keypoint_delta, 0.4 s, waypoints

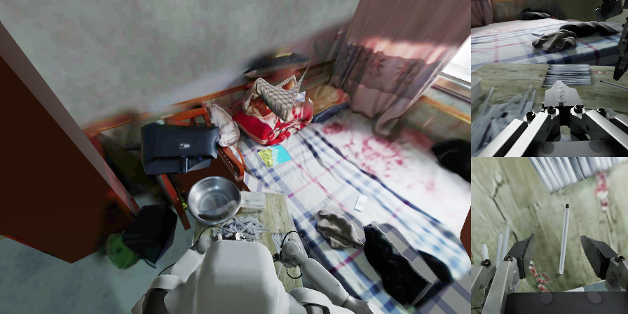R 284 1265 286, 1 100 3, 93 0 -36, 60. L 130 1201 407, 94 26 22, 22 1 -98, 0. Camera 1327, 2 75 66, 100 -2 0

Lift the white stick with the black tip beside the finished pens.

R499510493498500495498500493 L500500501500501499500501499
